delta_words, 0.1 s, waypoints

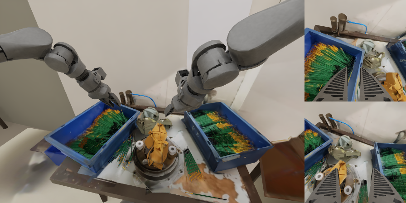R 120 344 459, -3 82 58, 98 -10 20, 97. L -200 383 575, 31 85 41, 95 -25 -20, 35. Base. Camera 636, 1 53 85, 100 -2 0

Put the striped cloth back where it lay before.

R right 0 tipaway 0 open 1 L away 1 tipaway 0 open 1 B505500500
